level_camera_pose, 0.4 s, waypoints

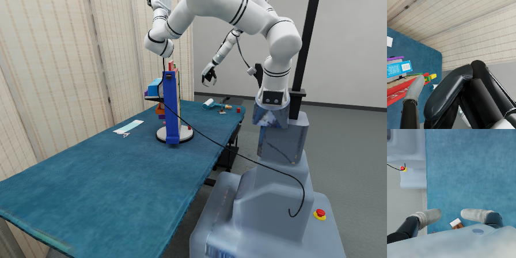R 113 262 1316, 21 92 -33, -86 33 38, 29, tips -3 94 123, -15 119 150, -15 87 76, -34 79 72, -51 80 66. L -153 -96 986, -24 41 88, 22 -86 47, 88, tips 6 71 142, 17 149 151, 21 87 84, 37 78 73, 54 80 67. Camera 486, 0 40 92, 100 1 0
R528565579521592467414533538029t500500500i500500500m500500500r500500500l500500500 L462476497476541588522414547088t500500500i500500500m500500500r500500500l500500500

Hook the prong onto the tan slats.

R533572590529590466428544554026 L462476497476541588522414547089t500501500i500499500
